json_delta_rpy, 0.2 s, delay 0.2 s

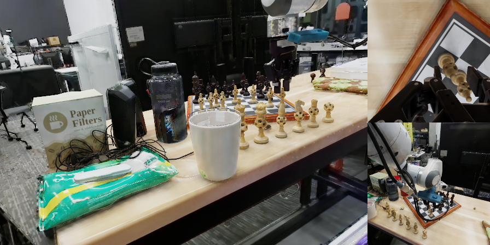R 442 -83 83, -4 0 -100, 1 100 0, 40. Camera -72 584 266, 83 -46 -33, -51 -85 -9

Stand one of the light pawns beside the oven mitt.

{"arm": {"position": {"x": 0.2, "y": -0.2, "z": -4.8}, "grip": 0.44}}
